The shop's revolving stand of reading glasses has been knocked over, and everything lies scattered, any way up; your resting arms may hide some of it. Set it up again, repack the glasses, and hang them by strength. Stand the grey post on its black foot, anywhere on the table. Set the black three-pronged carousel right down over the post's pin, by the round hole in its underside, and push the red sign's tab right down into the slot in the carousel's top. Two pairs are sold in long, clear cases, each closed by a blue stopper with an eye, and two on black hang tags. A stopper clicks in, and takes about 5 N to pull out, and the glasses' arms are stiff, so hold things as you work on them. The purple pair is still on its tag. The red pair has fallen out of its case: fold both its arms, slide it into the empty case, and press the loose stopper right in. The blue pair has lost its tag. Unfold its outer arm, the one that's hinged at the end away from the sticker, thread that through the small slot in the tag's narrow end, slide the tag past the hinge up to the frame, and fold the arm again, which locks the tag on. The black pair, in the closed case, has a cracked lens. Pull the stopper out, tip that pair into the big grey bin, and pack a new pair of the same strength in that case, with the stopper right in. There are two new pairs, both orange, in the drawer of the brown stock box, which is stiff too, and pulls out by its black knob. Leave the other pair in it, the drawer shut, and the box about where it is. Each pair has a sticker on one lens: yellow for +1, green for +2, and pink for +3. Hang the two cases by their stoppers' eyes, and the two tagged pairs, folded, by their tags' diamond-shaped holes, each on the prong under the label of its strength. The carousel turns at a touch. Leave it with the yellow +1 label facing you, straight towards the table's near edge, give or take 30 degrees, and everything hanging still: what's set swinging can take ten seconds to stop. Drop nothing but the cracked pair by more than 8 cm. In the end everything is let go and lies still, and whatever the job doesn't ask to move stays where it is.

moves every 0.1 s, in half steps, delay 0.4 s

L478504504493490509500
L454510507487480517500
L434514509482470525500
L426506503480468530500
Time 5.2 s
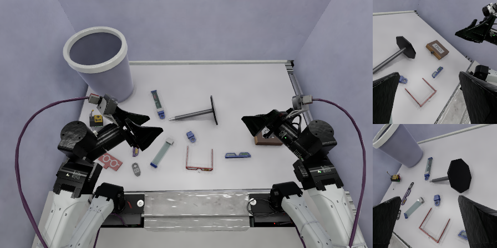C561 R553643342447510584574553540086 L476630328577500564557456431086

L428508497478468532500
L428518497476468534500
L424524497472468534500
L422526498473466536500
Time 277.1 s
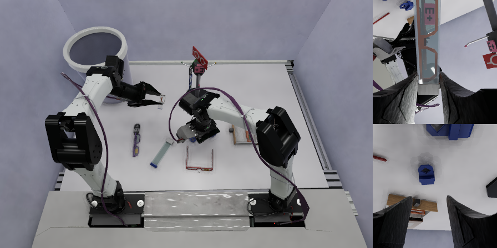C561 R524698355505599510449495586051 L475660367574566513514465593030

R500508496495502490500
R498504496496502494500
R498502496
R498504496
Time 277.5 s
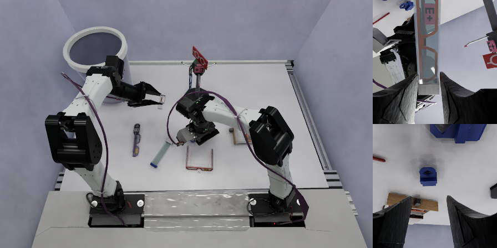C561 R526701355514599510448498585051 L475660367574566513514465593030

R496504494
R496504494
R498504494
R500504494
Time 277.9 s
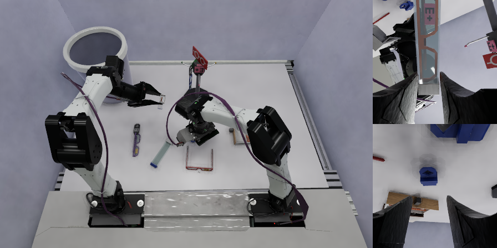C561 R526701355515598511448499585051 L475660367574566513514465593030

R498502496
hold
hold
hold
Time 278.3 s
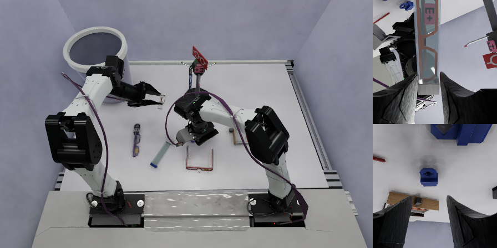C561 R526702354517598509448501586051 L475660367574566513514465593030

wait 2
R500516500495498510500
R502528502491496519500
R504534502489496521500
R508534501491494519500
R507524508497496516500
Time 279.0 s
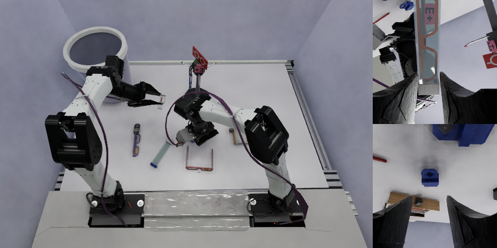C561 R525702354517598508449501586051 L475660367574566513514465593030

R503518508499494514500
R502510506501494512500
R504508506501496510500
R508510505503498508500
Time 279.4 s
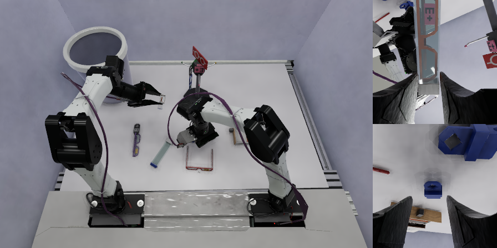C561 R525708353510599502448503585051 L475660367574566513514465593030

R510512505502498506500
R510512505
R510506505
R510502505
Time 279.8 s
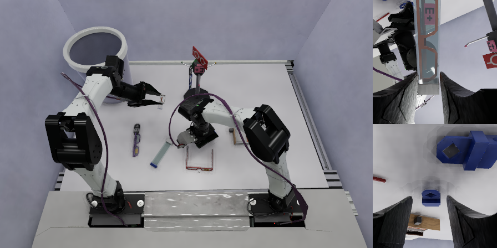C561 R525710353507600502447502585051 L475660367574566513514465593030

R512502503
R514502503
R514502503
R512498503
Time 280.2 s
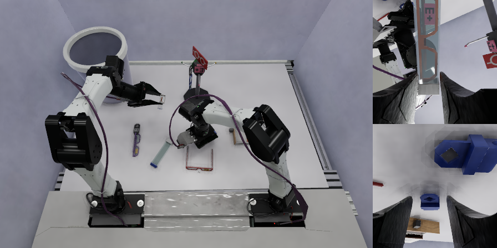C561 R524711353505600502447501585051 L475660367574566513514465593030

R506494504
R504494502
R500494500
R498494500
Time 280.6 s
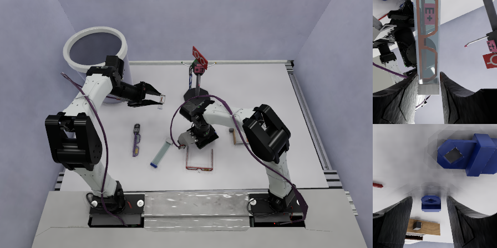C561 R525713353505600502447501585051 L475660367574566513514465593030

R496494500
R496494500
R498496500
hold
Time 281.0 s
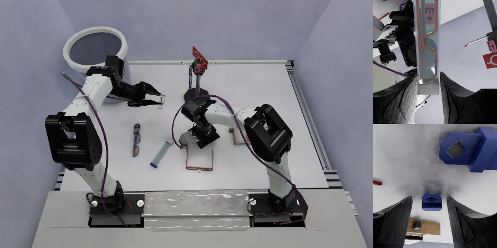C561 R526712354505600502446501584051 L475660367574566513514465593030

hold
R498500500500500500460
R498500500500500500460
R498500500500500500460
R498500500500500500472
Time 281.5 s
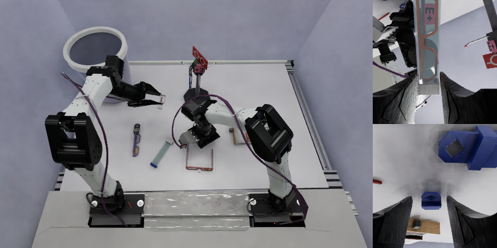C561 R526712354504600503446500584051 L475660367574566513514465593030

R498500500500500500472
R498500500500500500472
hold
hold
